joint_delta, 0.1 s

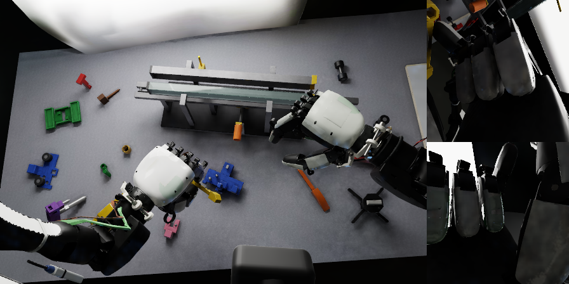R joints -46 -47 47 -11 54 -29, 329 -20 189, -51 83 -20, -74 -55 -38, 29, tips 48 100 69, 50 47 74, 23 76 8, 36 74 -7, 49 74 -22. L joints 76 -42 27 -15 -76 76, 265 145 118, -4 -69 -73, 88 -37 30, 6, tips 27 -94 60, 26 -61 63, 13 -81 3, 28 -79 -10, 44 -78 -23. Camera 142 22 852, 28 12 -95, 7 -99 -11

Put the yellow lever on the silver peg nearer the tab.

R458434482597580449498t500499500i500501500 L497507496450460441494t500499500i500500500
